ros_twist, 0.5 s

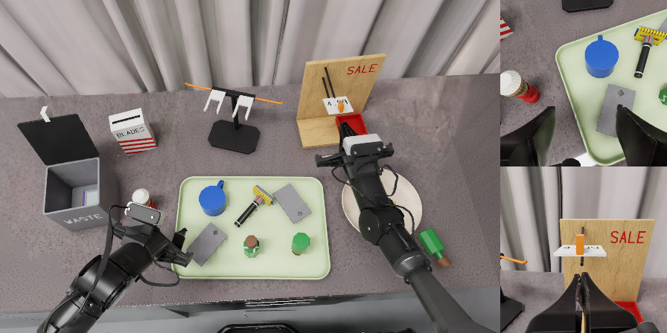R 426 -212 217, 99 13 -8, 13 -99 0, 0. L 234 170 150, 59 -20 -78, -40 -91 -7, 57. Camera 17 -8 848, 46 0 -89, -3 -100 -2

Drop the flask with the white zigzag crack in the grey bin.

right_twist: {linear: {x: 0.000, y: 0.000, z: 0.000}, angular: {x: 0.00, y: 0.00, z: 0.00}}
right_gripper: {position: 0.000}
left_twist: {linear: {x: -0.036, y: -0.114, z: -0.034}, angular: {x: -0.10, y: -0.02, z: -0.32}}
left_gripper: {position: 0.058}
